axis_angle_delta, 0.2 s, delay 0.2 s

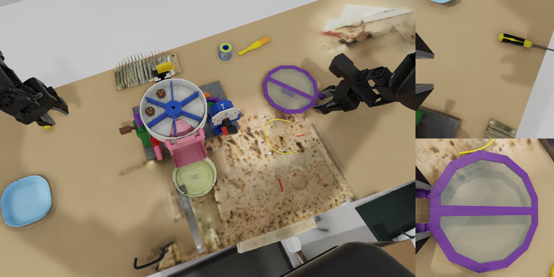R 427 -458 33, 39 32 -87, 63 -78 0, 50. L 582 260 215, 17 -6 -98, 30 -95 11, 31. Camera 167 39 822, 33 -14 -93, -38 -92 0

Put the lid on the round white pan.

right position: 0.0 0.0 0.0; rotation: -0.66 0.28 0.70 0.1; gripper: 0.8
left position: 0.0 0.0 0.0; gripper: 3.0
